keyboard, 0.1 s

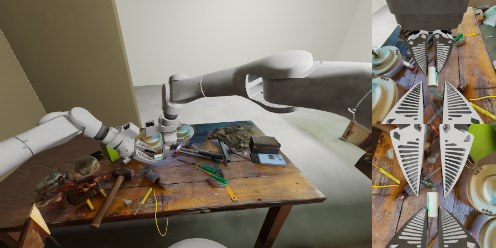R -128 488 562, -23 96 15, -26 -21 94, 23. L -178 477 543, 60 75 29, 21 20 -96, 50. Base. Camera 595, -2 49 87, 100 4 0

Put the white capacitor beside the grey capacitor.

R> x23 L> d2 w2
